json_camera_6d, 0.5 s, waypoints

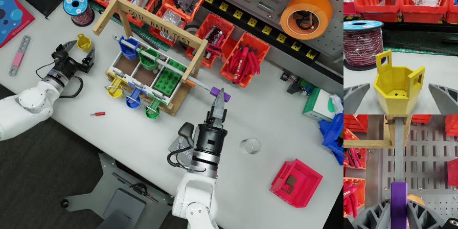R 135 -49 650, 25 -95 17, 0 -17 -98, 18. L -340 -263 952, 40 -80 46, 91 41 -8, 71. Camera 921, 0 -18 -98
{"right": {"position": [0.135, -0.049, 0.650], "rotation": [-0.967, -0.251, 0.041, 0.003, -0.175, -0.985], "gripper": 0.018}, "left": {"position": [-0.340, -0.263, 0.952], "rotation": [0.127, -0.446, -0.886, 0.909, 0.410, -0.075], "gripper": 0.071}}

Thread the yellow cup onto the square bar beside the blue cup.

{"right": {"position": [0.135, -0.049, 0.650], "rotation": [-0.967, -0.251, 0.041, 0.003, -0.174, -0.985], "gripper": 0.000}, "left": {"position": [-0.338, -0.270, 0.957], "rotation": [0.130, -0.446, -0.885, 0.913, 0.403, -0.069], "gripper": 0.035}}
